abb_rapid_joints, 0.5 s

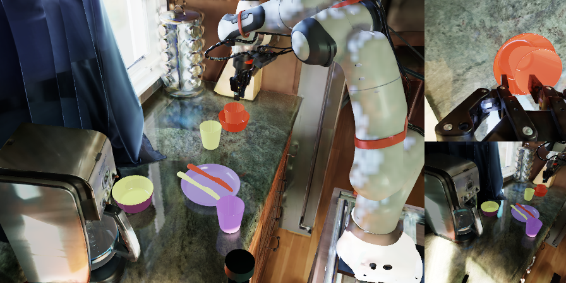R joints -24 27 -21 -94 18 115 -41, 510 -415 117, 2 12 -99, 18 98 12, 34. Camera 125 811 835, 30 -75 -59, -93 -37 0
MoveAbsJ [-23.8,26.8,-20.9,-94.1,17.8,115.4,-41.3], vmax, fine, tool0;
g_MoveTo 33.8;

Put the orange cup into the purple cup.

MoveAbsJ [-23.2,27.6,-20.8,-97.2,18.8,119.4,-42.0], vmax, fine, tool0;
g_MoveTo 33.9;
